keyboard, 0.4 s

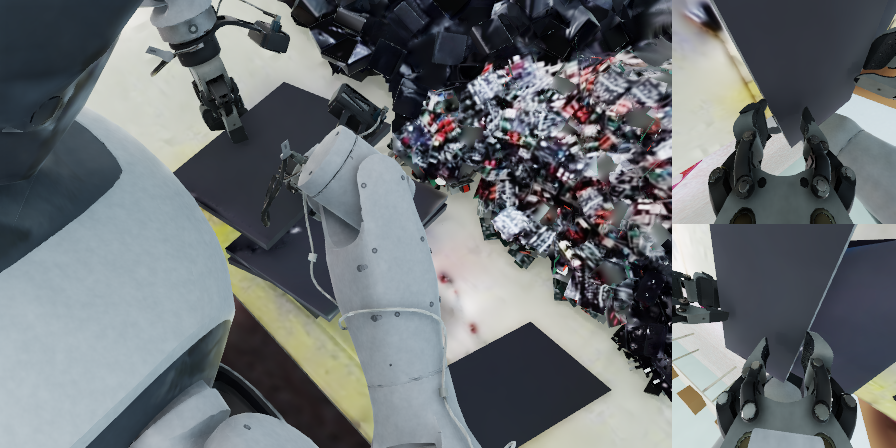R -40 834 443, -25 86 45, 81 44 -39, 47. L -144 843 540, 29 85 -44, 42 -52 -74, 41. Camera 987, 0 91 42, 100 0 0

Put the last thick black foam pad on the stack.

R> d64 f5 s62 e1 x3 L> d63 f5 s61 x2
